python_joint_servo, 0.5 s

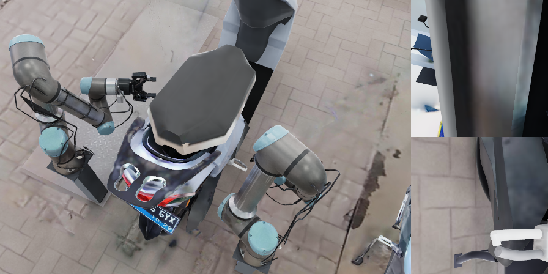R joints 68 -69 141 -147 -57 -26, 393 -349 462, 1 59 -81, 1 81 59, 88. L joints 46 -80 146 -239 -107 -100, 396 183 807, 48 -87 -13, -25 0 -97, 88. Camera -351 -410 2066, 43 20 -88, 42 -91 0
right.servo_j([1.187, -1.209, 2.463, -2.567, -0.994, -0.455])
right.gripper.move(0.088)
left.servo_j([0.809, -1.391, 2.553, -4.173, -1.876, -1.753])
left.gripper.move(0.088)

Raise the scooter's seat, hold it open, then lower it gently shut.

left.servo_j([0.782, -1.349, 2.505, -4.166, -1.848, -1.758])
